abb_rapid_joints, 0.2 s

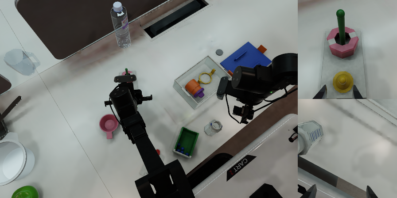R joints 44 93 81 -73 1 12, 218 -91 130, 2 5 -100, 54 -84 -3, 55. L joints -10 112 69 4 13 13, 507 177 60, 68 -35 -65, -46 -89 0, 28. Camera 206 291 772, 30 -21 -93, -57 -82 0
T_ROB_R: MoveAbsJ [44.2,92.8,80.8,-73.1,0.6,12.1], vmax, fine, tool0;
T_ROB_R: g_MoveTo 55.5;
T_ROB_L: MoveAbsJ [-9.8,111.6,69.2,4.0,13.4,12.6], vmax, fine, tool0;
T_ROB_L: g_MoveTo 28.0;

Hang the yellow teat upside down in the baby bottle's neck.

T_ROB_R: g_MoveTo 54.6;
T_ROB_L: MoveAbsJ [-10.4,115.7,70.3,7.4,12.8,11.5], vmax, fine, tool0;
T_ROB_L: g_MoveTo 27.5;
